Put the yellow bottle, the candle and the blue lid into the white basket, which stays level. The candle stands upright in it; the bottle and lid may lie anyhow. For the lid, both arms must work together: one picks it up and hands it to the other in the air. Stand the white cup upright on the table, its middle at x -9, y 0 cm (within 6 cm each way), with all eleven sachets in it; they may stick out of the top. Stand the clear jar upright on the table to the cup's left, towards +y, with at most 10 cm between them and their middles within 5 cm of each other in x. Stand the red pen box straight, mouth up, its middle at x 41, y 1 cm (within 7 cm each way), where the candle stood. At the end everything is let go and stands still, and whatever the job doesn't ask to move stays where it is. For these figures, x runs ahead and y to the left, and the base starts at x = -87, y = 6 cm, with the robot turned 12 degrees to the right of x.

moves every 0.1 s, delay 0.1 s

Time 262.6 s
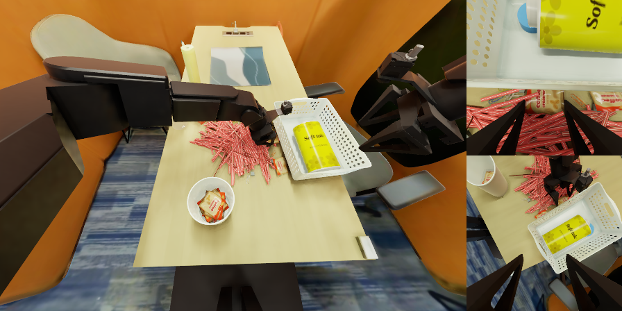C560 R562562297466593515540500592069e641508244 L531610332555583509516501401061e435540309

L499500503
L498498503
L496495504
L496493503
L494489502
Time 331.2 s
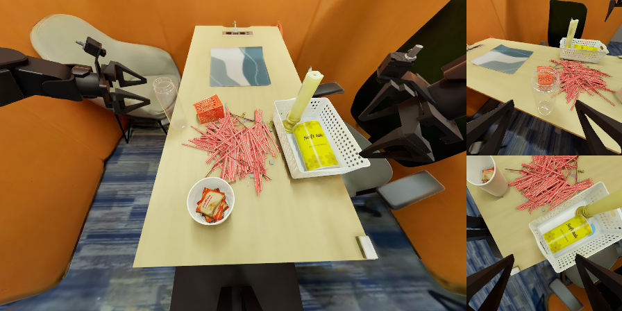C560 R562562297465593514539501592099e642519244 L435574347586538534537500407099e375523268

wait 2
L503501501
L506503502
L513506504
L518508504
L521508503
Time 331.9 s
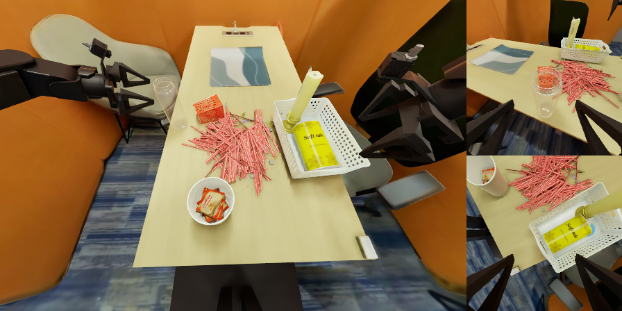C560 R562562297465593514539501592099e642519244 L438576349586538535538501407099e376524270

L519507502
L518505500
L513504499
L511503498
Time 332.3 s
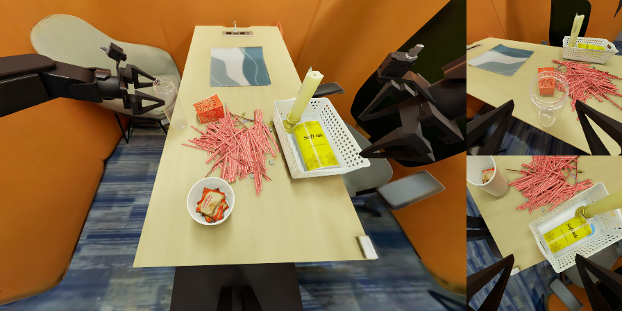C560 R562562297465593514539501592099e642519244 L443579351586538535537501407099e378525273

L510503499
L511503499
L511503499
L509502498
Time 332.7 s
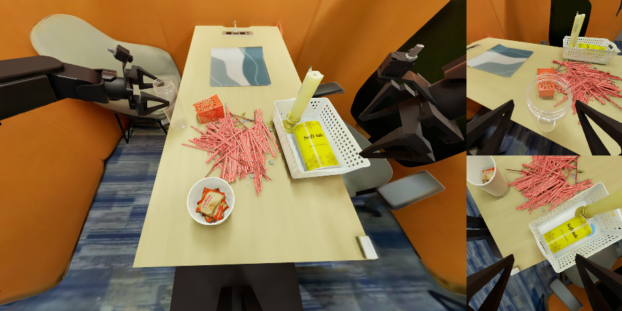C560 R562562297465593514539501592099e642519244 L446580352586538535537501407099e379526274

L508501498
L507501498
L507500497499501499460
L506500497499501499460
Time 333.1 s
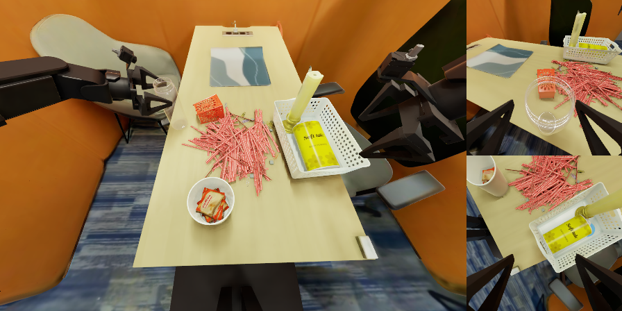C560 R562562297465593514539501592099e642519244 L447580352586538535537501407092e380527275

L504499497499501499468
L504499497499501499489
L504499497499500499489
L504499497499500499489
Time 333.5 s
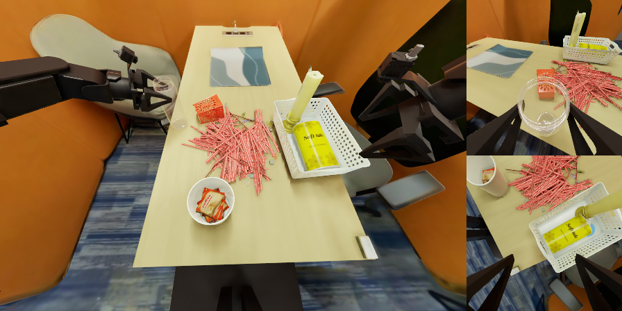C560 R562562297465593514539501592099e642519244 L447580353586538535537501407065e380527275

L503500497
L501500498
hold
hold
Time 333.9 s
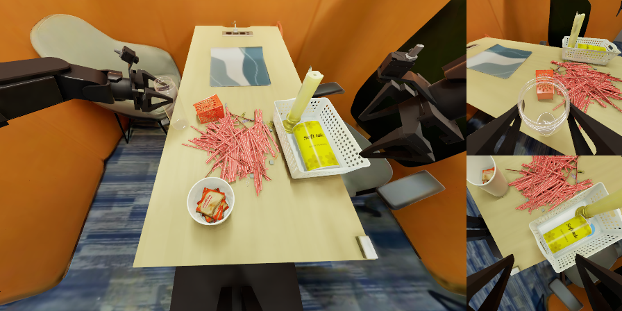C560 R562562297465593514539501592099e642519244 L448580352586538534537500407065e380527275

hold
L500497501
L500494503501500500490
L499489505503500500490
L499486507504500500490
